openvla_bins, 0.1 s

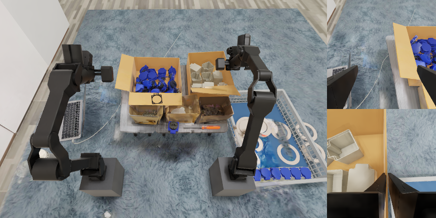R 369 -233 1003, -2 3 100, 100 -1 2, 1. L -290 -157 757, 1 -29 96, 100 2 -1, 86. Camera 822, 0 -55 -84

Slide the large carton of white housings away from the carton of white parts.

129 127 128 128 128 128 0 128 128 128 128 128 128 255
